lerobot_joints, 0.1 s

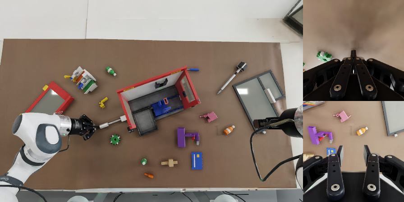R joints 14 -18 -8 -112 -3 94 5, 457 -360 340, 0 0 -100, 6 -100 0, 40. L joints -7 0 1 -143 -47 132 -80, 439 282 21, -5 -54 -84, 91 32 -25, 0. Camera 451 20 890, 14 -2 -99, 0 -100 2
{"right_j1.pos": 14.1, "right_j2.pos": -18.3, "right_j3.pos": -7.9, "right_j4.pos": -111.7, "right_j5.pos": -3.2, "right_j6.pos": 93.8, "right_j7.pos": 4.9, "right_grip.pos": 46, "left_j1.pos": -7.0, "left_j2.pos": 0.3, "left_j3.pos": 0.5, "left_j4.pos": -143.1, "left_j5.pos": -46.8, "left_j6.pos": 132.0, "left_j7.pos": -80.4, "left_grip.pos": 0}

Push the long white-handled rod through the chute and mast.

{"right_j1.pos": 14.1, "right_j2.pos": -18.3, "right_j3.pos": -7.9, "right_j4.pos": -111.7, "right_j5.pos": -3.2, "right_j6.pos": 93.8, "right_j7.pos": 4.9, "right_grip.pos": 45, "left_j1.pos": -7.3, "left_j2.pos": 0.3, "left_j3.pos": 0.3, "left_j4.pos": -143.0, "left_j5.pos": -46.6, "left_j6.pos": 132.2, "left_j7.pos": -81.7, "left_grip.pos": 0}
